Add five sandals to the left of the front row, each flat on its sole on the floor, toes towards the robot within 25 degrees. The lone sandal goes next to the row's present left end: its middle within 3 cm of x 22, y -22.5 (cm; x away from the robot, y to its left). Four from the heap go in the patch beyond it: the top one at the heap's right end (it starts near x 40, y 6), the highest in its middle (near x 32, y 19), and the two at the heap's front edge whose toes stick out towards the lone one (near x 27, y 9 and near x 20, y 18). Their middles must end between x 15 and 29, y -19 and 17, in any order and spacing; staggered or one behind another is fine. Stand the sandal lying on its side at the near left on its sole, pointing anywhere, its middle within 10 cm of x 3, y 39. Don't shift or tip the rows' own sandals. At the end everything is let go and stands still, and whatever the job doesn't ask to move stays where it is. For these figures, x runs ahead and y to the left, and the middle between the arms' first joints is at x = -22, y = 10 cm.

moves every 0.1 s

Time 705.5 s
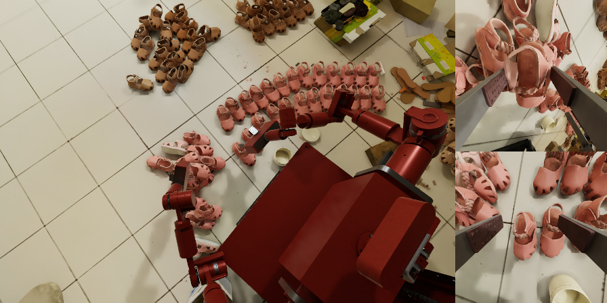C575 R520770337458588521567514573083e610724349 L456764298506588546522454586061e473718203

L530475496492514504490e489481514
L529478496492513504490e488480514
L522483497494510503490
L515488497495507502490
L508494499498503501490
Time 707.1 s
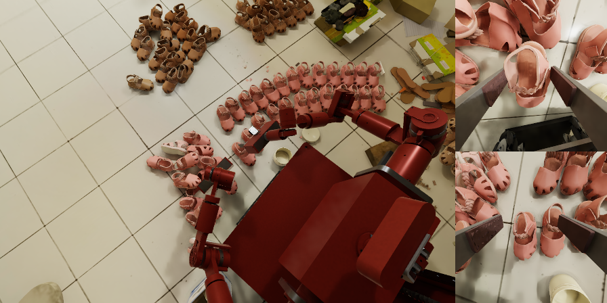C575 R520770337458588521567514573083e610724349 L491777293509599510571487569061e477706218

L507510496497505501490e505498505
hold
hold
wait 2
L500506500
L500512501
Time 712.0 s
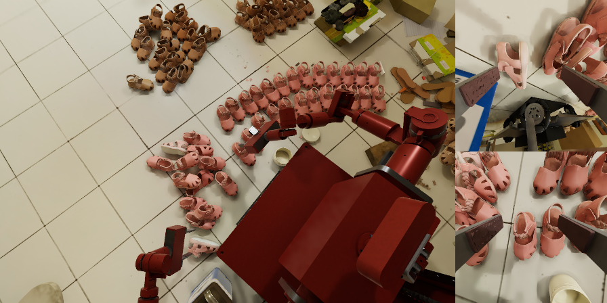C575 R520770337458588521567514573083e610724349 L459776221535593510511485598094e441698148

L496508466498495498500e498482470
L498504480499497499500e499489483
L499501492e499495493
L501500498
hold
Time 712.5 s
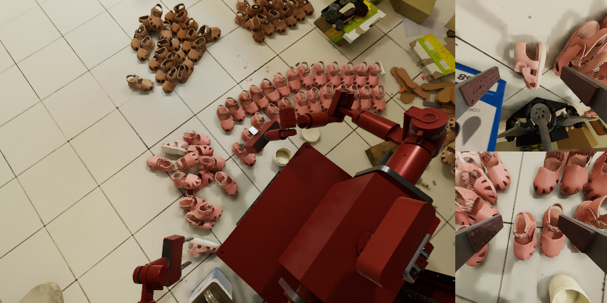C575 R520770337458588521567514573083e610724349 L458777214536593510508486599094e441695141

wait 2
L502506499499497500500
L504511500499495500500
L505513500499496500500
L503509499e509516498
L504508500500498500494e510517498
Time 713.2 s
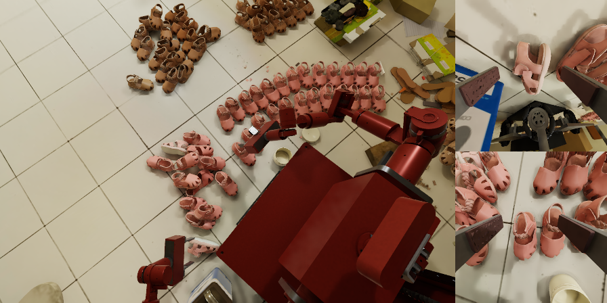C575 R520770337458588521567514573083e610724349 L460782213534593511502488599092e443699140

L506512500500497500494
L505513500
L504510500
L504510501
L504512502e508513503
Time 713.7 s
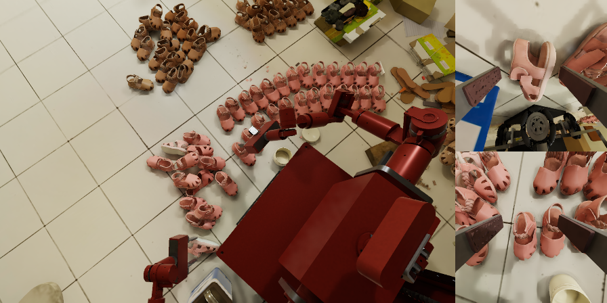C575 R520770337458588521567514573083e610724349 L462788214534593512500487599089e445703140

L504508501e507512502
L503503500499499499460
L500500500499499500460
L500500500500500500460
L500500500500500500460
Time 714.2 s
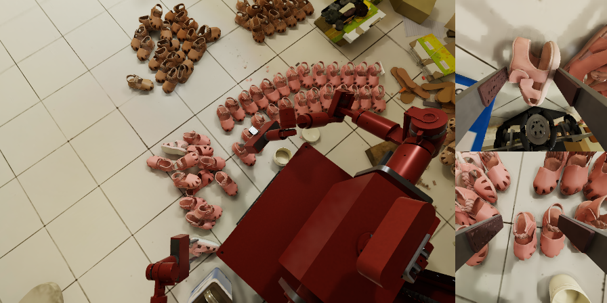C575 R520770337458588521567514573083e610724349 L463790214534593511500488599067e447706140

L500500499500500500460
L500500499500500500460
L500487500
L499474500500498500490
L495471501500491500490
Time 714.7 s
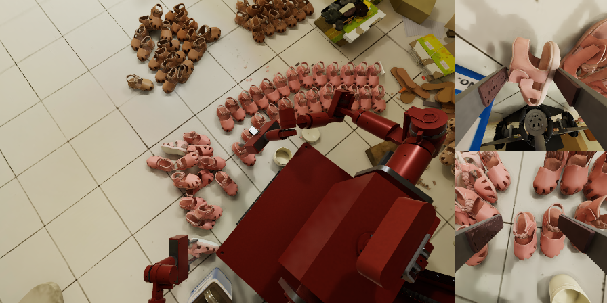C575 R520770337458588521567514573083e610724349 L463785214535593511498488599067e446703140

L494471501500485500490
L496479500500487500490
L496486500500491501490
L498494499500496500490
hold
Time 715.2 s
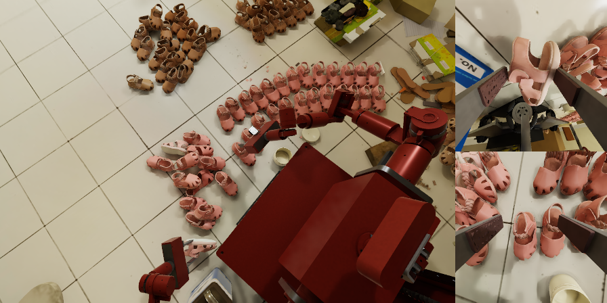C575 R520770337458588521567514573083e610724349 L461774215532593518480488597067e445698134

hold
hold
hold
L501501499499498499490e500500499
L505504495497492495490e501500498
L510508491493484490490e502500495
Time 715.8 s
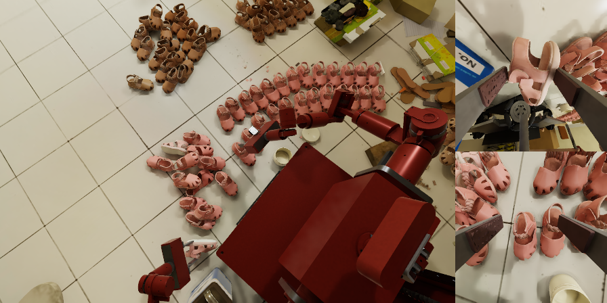C575 R520770337458588521567514573083e610724349 L463775213535592518470493595067e445698133

L514510488490477485490e503501495
L517510487488472482490e503500492
L517509487485468480490e504500491
L515507489484464478490e504500491
L513506491483462477490e504499489
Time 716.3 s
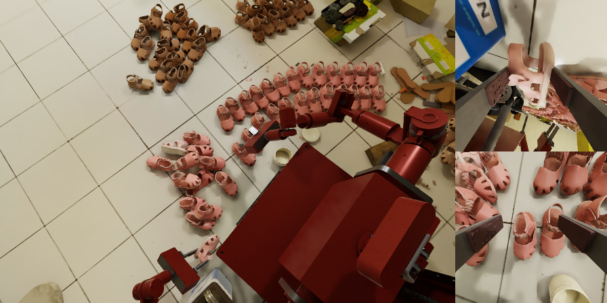C575 R520770337458588521567514573083e610724349 L471780207556580522427536559057e447698129

L509505493482463477460e504499491
L504503496482464478460e504499491
L500502499483466480460e504499491
L497501500485469482460e503498492
L495501500488474485490e503498493
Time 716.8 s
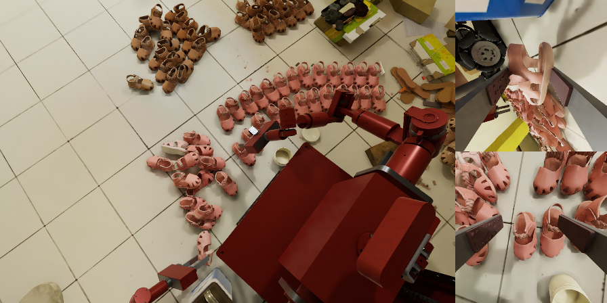C575 R520770337458588521567514573083e610724349 L472781206565565539432573492056e449698125

L494501500491481489490e502499495
L496501500495489494490e501500498
L499501500498496498490e500500500
hold
hold
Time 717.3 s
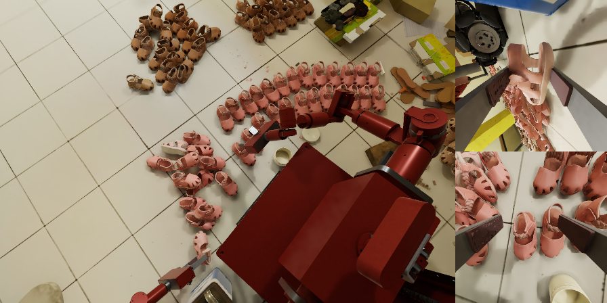C575 R520770337458588521567514573083e610724349 L470782206564563543440577478056e449698124

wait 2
L500506500
L500512500500501499490
L501510501
L501508501
L500510500
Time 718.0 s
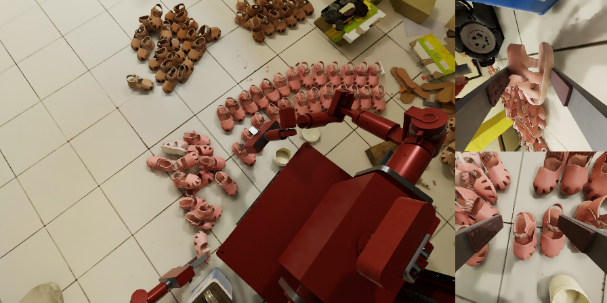C575 R520770337458588521567514573083e610724349 L470787206565563543440577478056e450701126

L500506500500500500529e497499504
L500501500500500500529e496496501
L499501499500500500520
hold
hold
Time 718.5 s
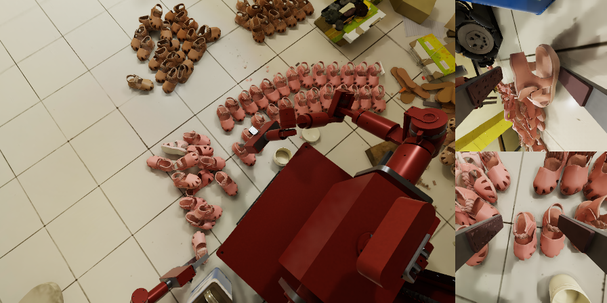C575 R520770337458588521567514573083e610724349 L470788206565562543440577478084e449701127

hold
hold
L495498497
L491497494
L490497494
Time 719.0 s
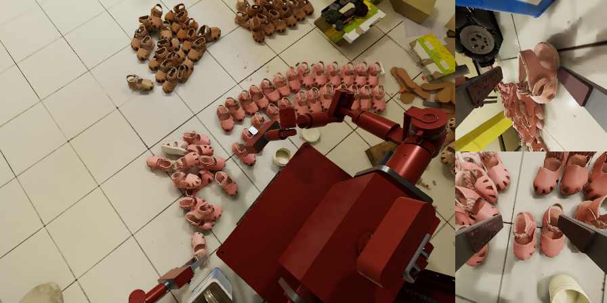C575 R520770337458588521567514573083e610724349 L468787204565562543441578478084e449700127

L485486494
L479474493
L477470493500500500505
L477469493500500500505
L483476495e492480498
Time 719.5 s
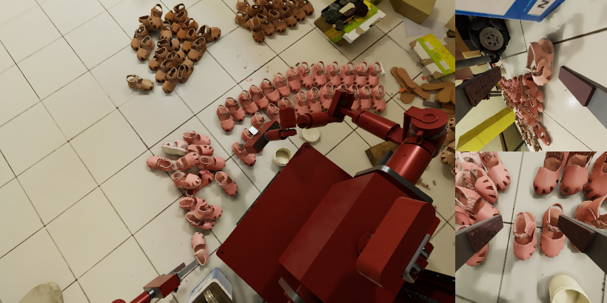C575 R520770337458588521567514573083e610724349 L457774201566562543441578479088e446692125

L488483497e494484499
L493491499
L498498500
hold
hold
R495501496500498499500e495499498
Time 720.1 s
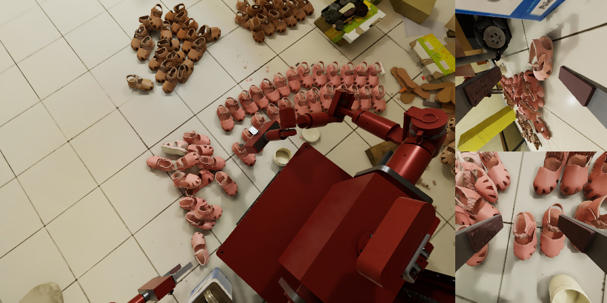C575 R520770337458588521566514574083e609723348 L455770200565562543440577479088e444689126

R481503488501492499500e486497495
R464504478502485500500e476494491
R452503470503480501500e468491486
R447503465504477501500e464488483
R446502463505476501500e462485480
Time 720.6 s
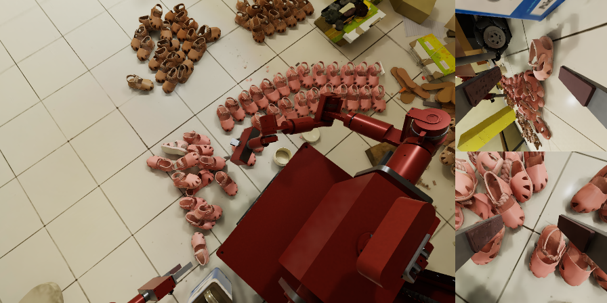C575 R498773323453588511537508592083e595719342 L455770200565562543440577479088e444689126

R449500466506478502500e464484479
R456499470507481503500e470485480
R467498478506485502500e477488484
R481498487504491501500e486492490
R493499495e495497497
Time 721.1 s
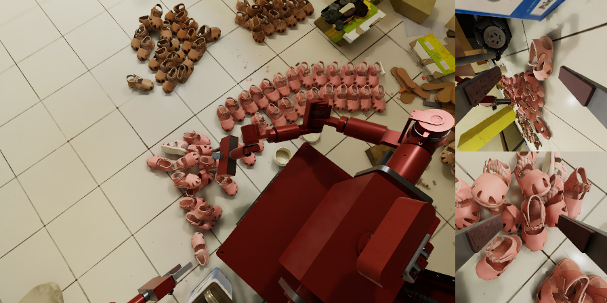C575 R480772311448585506510500600083e582713334 L455770200565562543440577479088e444689126

hold
hold
hold
hold
R497505502499498500493
R495510504499495500493
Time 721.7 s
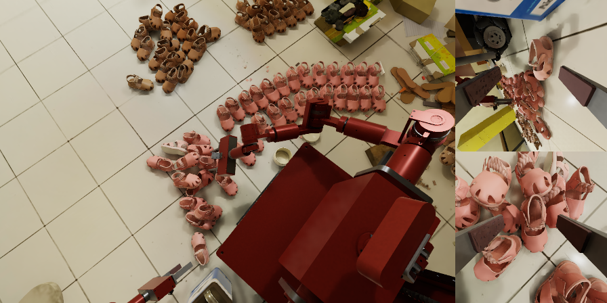C575 R480773312448585504508500600079e582713334 L455770200565562543440577479088e444689126

R495511505500495501500
R494511504500496501495e504511487
R494511503499497500495e502511483
R495513500499498500500
R493511501500498500500
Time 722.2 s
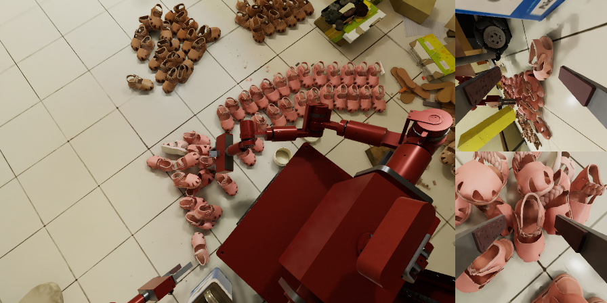C575 R476780314447585500501500600073e583716330 L455770200565562543440577479088e444689126

R493511501
R493511500
R494508499e497502489
R497503499500500500460e500503492
R500501499499500500460
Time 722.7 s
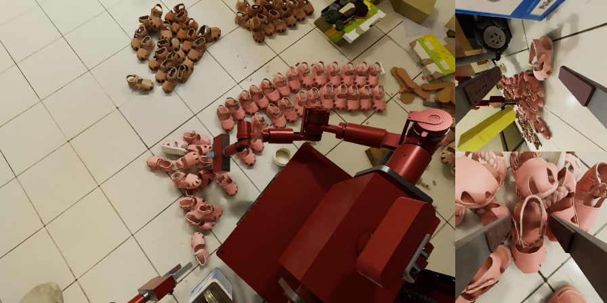C575 R473783314446584499500500600053e581715326 L455770200565562543440577479088e444689126

R500500500500500500460
R500500500500500500460
R500500500500500500460
R500500500500500500460
R500500500500500500460
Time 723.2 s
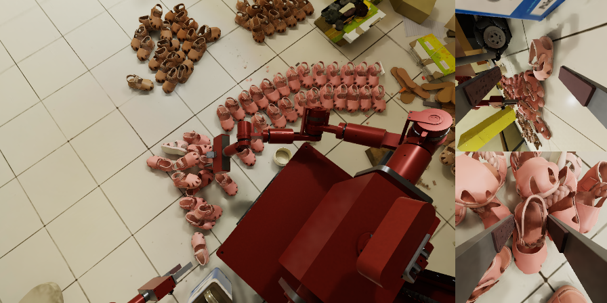C575 R473783314447585499500500600047e581715326 L455770200565562543440577479088e444689126

R501490500
R502481500
R512476506499505498490
R521473510499510496490
R525475513499512495490
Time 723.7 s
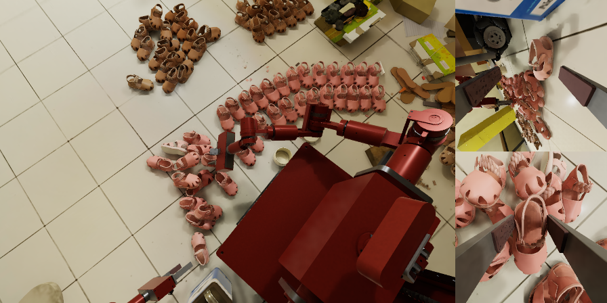C575 R480773316451587503509502600047e583715330 L455770200565562543440577479088e444689126

R527477514498513494490
R527479514498512494490
R525479513498512495490e503502501
R519485510499509496490e502503497
R513490506499506497490
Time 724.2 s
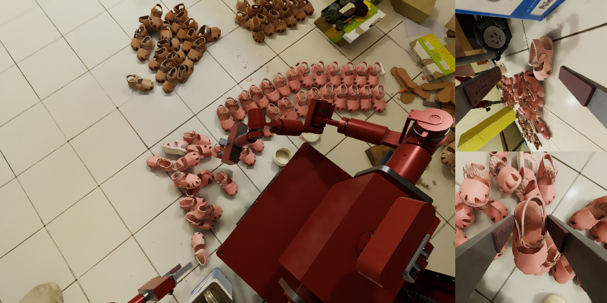C575 R492762323460591509530503595047e584715333 L455770200565562543440577479088e444689126

R507495502500503499490
R501498501
hold
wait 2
R501503498499502499490e499499499
R502510492499505497490e495498496
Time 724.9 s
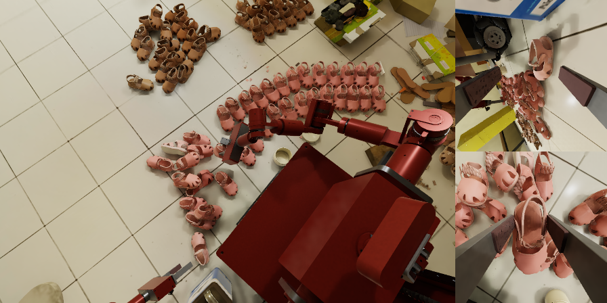C575 R494763322462592511534503594047e583715332 L455770200565562543440577479088e444689126

R504518486499509496490e492496492
R506522482499513495490e489494490
R507525484501515494490e487492488
R507523488502515495490e487492487
R507519492503515497490e490493488
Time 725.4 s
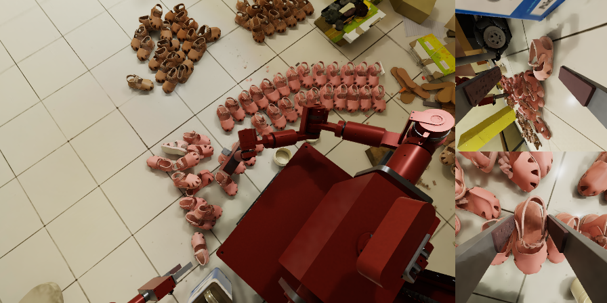C575 R498775315475595520559498581047e578712327 L455770200565562543440577479088e444689126

R506514496503512498490e492494490
R503507498502507499490e495496494
Re498498498
hold
hold
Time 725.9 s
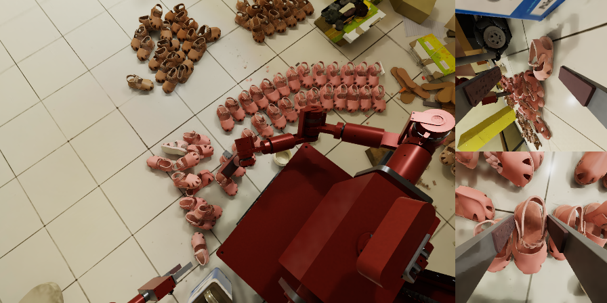C575 R499778315479595524566495575047e576710325 L455770200565562543440577479088e444689126

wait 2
R500506500
R500512500
R500513500
R501513500e506512486
R501512500500499499490e507513484
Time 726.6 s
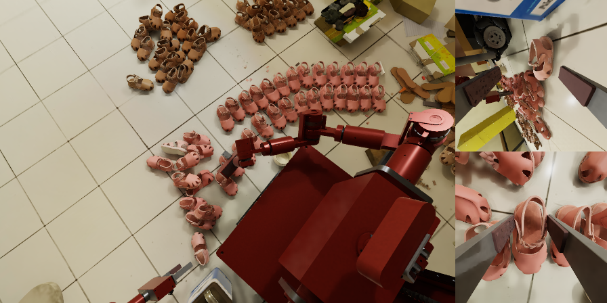C575 R499783315479594525566495575046e577713322 L455770200565562543440577479088e444689126

R501512499
R500509499
R500505500500500500522
R500501500500500500522
R500500500500500500516
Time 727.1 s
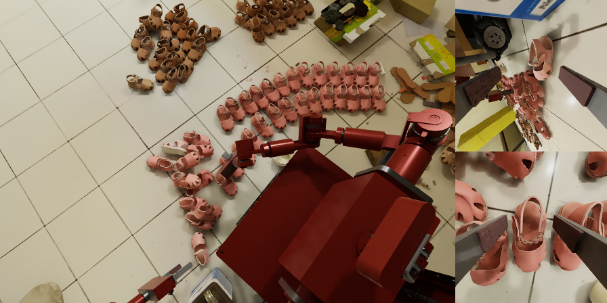C575 R498786315479595524566495575068e578715319 L455770200565562543440577479088e444689126

hold
hold
hold
R502491498
R503482496
R505473500
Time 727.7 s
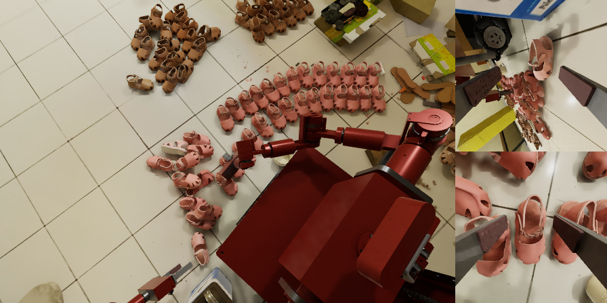C575 R500781313479595524565495576068e578714320 L455770200565562543440577479088e444689126

R507466504e501499507
R507466511e502499509
R507468516
R506477514
R504484511
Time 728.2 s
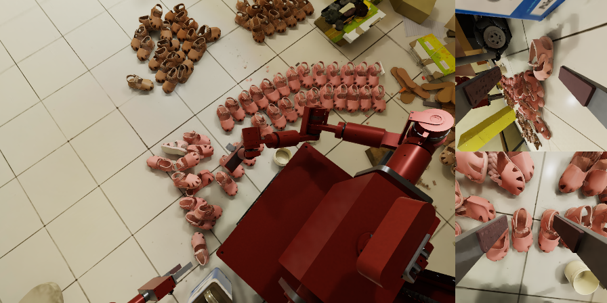C575 R502766319478595524565496575068e578712326 L455770200565562543440577479088e444689126

R502492505
hold
hold
hold
hold
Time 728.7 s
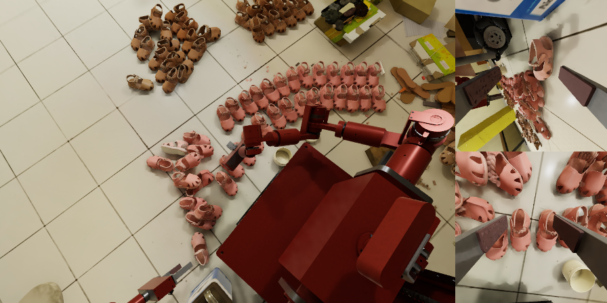C575 R503765320479595524566495575068e578712327 L455770200565562543440577479088e444689126

hold
hold
hold
hold
hold
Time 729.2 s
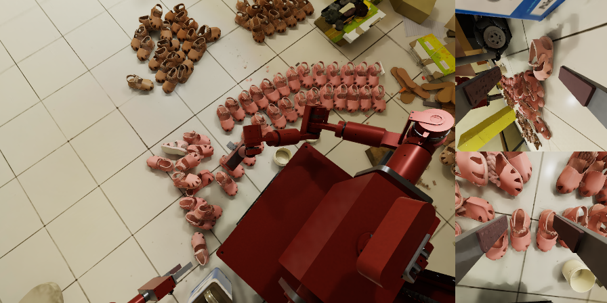C575 R503765320479595524566495575068e578712327 L455770200565562543440577479088e444689126

hold
hold
hold
hold
hold
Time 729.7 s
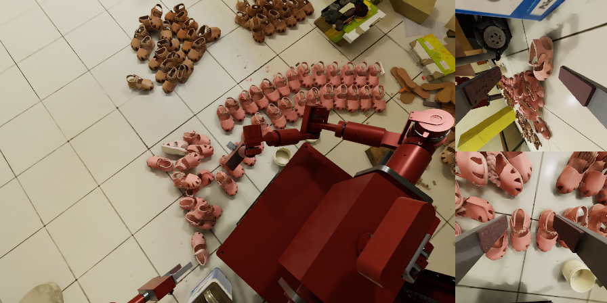C575 R503765320479595524566495575068e578712327 L455770200565562543440577479088e444689126

done
